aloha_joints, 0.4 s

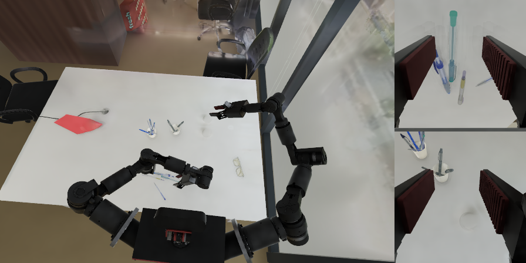R joints -37 47 85 -90 83 84 -17, 609 -88 362, 31 68 -67, 91 -43 -1, 47. L joints 8 108 -12 -62 -78 113 -4, 265 102 35, 2 51 -86, -99 14 6, 48. Camera -91 -42 1367, 48 3 -88, 10 -99 2
[0.146, 1.888, -0.203, -1.082, -1.358, 1.971, -0.063, 0.56, -0.654, 0.824, 1.487, -1.572, 1.445, 1.468, -0.293, 0.55]

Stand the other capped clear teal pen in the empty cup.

[0.115, 1.925, -0.125, -1.051, -1.368, 1.973, -0.069, 0.58, -0.643, 0.825, 1.484, -1.557, 1.445, 1.475, -0.299, 0.57]
